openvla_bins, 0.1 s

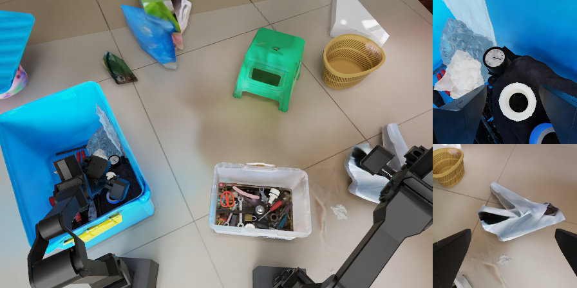R 447 73 684, 55 -14 83, 68 64 -34, 86. L -355 100 951, 9 -18 98, 93 37 -1, 56. Camera 1071, 1 -48 -88

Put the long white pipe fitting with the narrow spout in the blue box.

128 128 128 128 128 128 255 125 122 119 131 127 130 165
